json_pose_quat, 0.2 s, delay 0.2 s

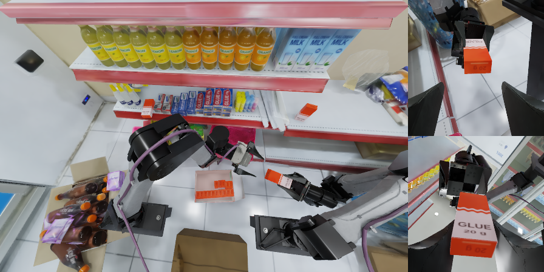R 170 -273 414, 37 93 -2, -82 31 -48, 41. L 207 -167 455, -40 -92 -3, -88 39 -27, 71. Camera 58 4 976, 45 8 -89, 10 -99 -4
{"right": {"position": [0.170, -0.273, 0.414], "rotation": [0.658, -0.536, 0.472, 0.239], "gripper": 0.041}, "left": {"position": [0.207, -0.167, 0.455], "rotation": [0.526, 0.309, -0.647, 0.457], "gripper": 0.071}}

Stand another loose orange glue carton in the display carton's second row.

{"right": {"position": [0.172, -0.270, 0.425], "rotation": [0.681, -0.506, 0.477, 0.230], "gripper": 0.035}, "left": {"rotation": [0.525, 0.309, -0.646, 0.459], "gripper": 0.072}}
